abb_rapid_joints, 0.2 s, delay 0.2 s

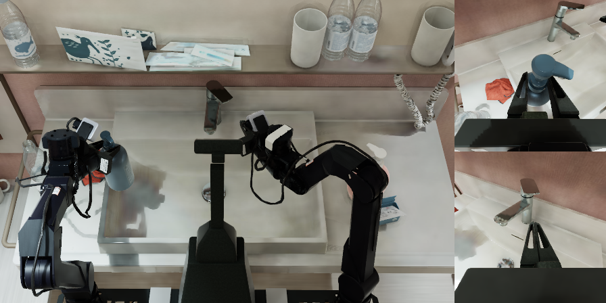R joints 45 96 -41 -56 -18 -8, 382 -64 220, 86 46 -22, 47 -88 1, 0. L joints 3 55 -39 0 -28 14, 286 267 259, 78 -42 -47, -47 -88 2, 29. Camera -498 -22 1404, 56 0 -83, 0 -100 0
T_ROB_R: MoveAbsJ [45.4,96.1,-41.2,-55.5,-18.2,-8.4], vmax, fine, tool0;
T_ROB_R: g_MoveTo 0.0;
T_ROB_L: MoveAbsJ [3.2,54.6,-38.8,-0.4,-28.3,13.7], vmax, fine, tool0;
T_ROB_L: g_MoveTo 28.6;

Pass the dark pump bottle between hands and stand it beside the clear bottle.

T_ROB_R: MoveAbsJ [45.4,95.9,-41.4,-56.1,-17.7,-8.2], vmax, fine, tool0;
T_ROB_L: MoveAbsJ [52.8,58.2,-38.2,4.9,-62.0,26.2], vmax, fine, tool0;
T_ROB_L: g_MoveTo 0.0;
